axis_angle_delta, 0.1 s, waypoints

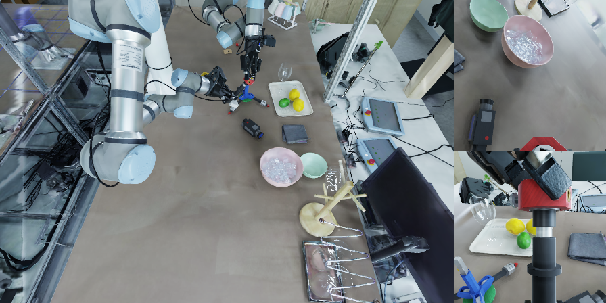R 423 -259 226, 75 34 -57, 34 -93 -11, 27. L 493 -245 320, -2 -63 -78, -60 -61 51, 47. Camera 439 -1150 1009, -3 58 -82, 100 6 0

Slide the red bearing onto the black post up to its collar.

right position: 0.0 0.0 0.0; rotation: 0.39 0.31 -0.87 0.7; gripper: 0.0
left position: -1.2 -0.3 -1.6; rotation: -0.97 0.07 -0.23 0.1; gripper: 0.7
